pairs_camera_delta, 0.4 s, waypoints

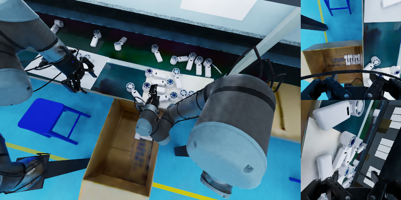R 45 -61 750, 25 -63 73, -21 -77 -60, 88. L -280 -71 542, 19 48 86, 30 -86 42, 87. Camera 769, 6 -42 -90

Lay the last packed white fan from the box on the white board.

done
